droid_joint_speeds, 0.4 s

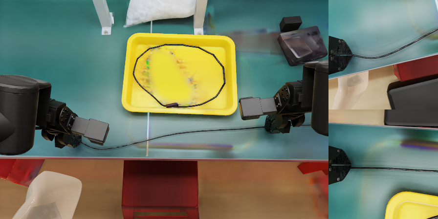R joints 87 -128 -52 -104 -26 38 39, 415 -281 26, 0 0 -100, 100 10 0, 2. L joints 80 130 44 -116 23 41 -35, 364 257 31, 0 0 -100, -97 25 0, 2. Camera 147 2 855, 35 2 -94, 1 -100 -1

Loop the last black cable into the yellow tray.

[-0.32, 0.09, -0.39, -0.29, -0.68, 0.86, 0.02, 1.00, -0.19, -0.01, 0.61, -0.01, 0.91, 0.86, -0.01, 1.00]
